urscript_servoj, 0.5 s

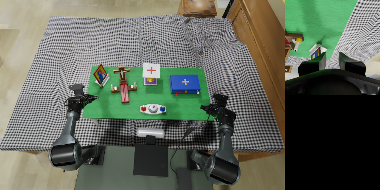R joints -20 67 -41 4 39 -7, 269 -382 457, 51 -14 -85, 27 96 0, 29. L joints 11 73 -44 6 34 -8, 299 366 455, 53 15 -84, -27 96 0, 26. Camera -138 21 1347, 47 1 -88, 5 -100 2
servoj([-0.3484, 1.1767, -0.7175, 0.0714, 0.6824, -0.1168]) # right
rq_move(170) # right
servoj([0.1950, 1.2746, -0.7602, 0.1058, 0.5934, -0.1457]) # left
rq_move(178) # left

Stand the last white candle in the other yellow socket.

rq_move(169) # right
servoj([0.3024, 1.2142, -0.7300, 0.0703, 0.6377, -0.0632]) # left
rq_move(174) # left
